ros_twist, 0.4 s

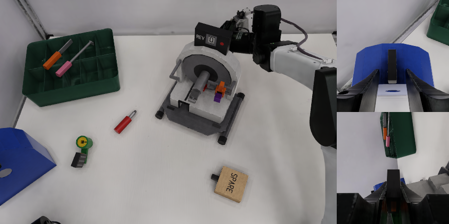R 529 -32 157, 39 88 -26, -10 -24 -97, 16. L 161 451 229, 71 65 -27, 67 -74 0, 36. Camera -3 6 703, 50 7 -86, 4 -100 -5

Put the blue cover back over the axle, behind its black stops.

right_twist: {linear: {x: 0.000, y: 0.000, z: 0.000}, angular: {x: 0.00, y: 0.00, z: 0.00}}
right_gripper: {position: 0.003}
left_twist: {linear: {x: 0.023, y: 0.021, z: -0.028}, angular: {x: 0.15, y: -0.17, z: 0.01}}
left_gripper: {position: 0.036}
